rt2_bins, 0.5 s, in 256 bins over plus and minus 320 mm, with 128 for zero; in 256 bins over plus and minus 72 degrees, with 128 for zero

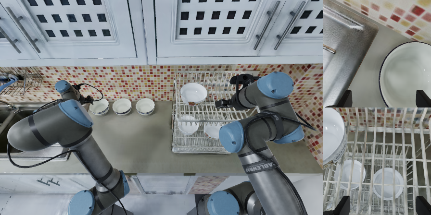R 374 -355 427, 49 2 -87, 3 -100 -1, 88. L 644 529 117, 33 3 -94, 45 -89 13, 87. Camera -80 -60 983, 63 2 -78, 1 -100 -2

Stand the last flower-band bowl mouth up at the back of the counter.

0 128 128 128 128 128 128 0 128 128 130 128 128 128 1
